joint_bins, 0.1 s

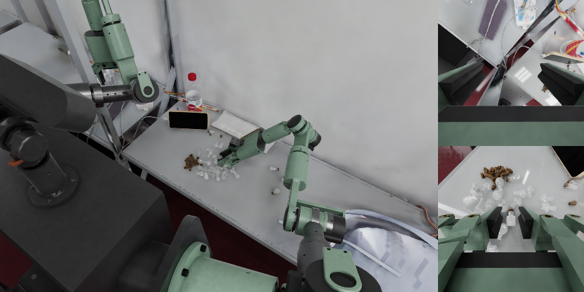R joints 149 -98 -84 -34 44 92 -92, 476 48 25, -25 63 -73, 94 35 -1, 26. L joints 9 107 -134 -101 81 143 18, 407 459 240, 0 0 -100, 66 -75 0, 75. Camera -109 -328 953, 52 35 -78, 56 -83 0

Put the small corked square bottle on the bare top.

129 128 128 131 128 127 126 69 128 128 128 128 128 128 128 255
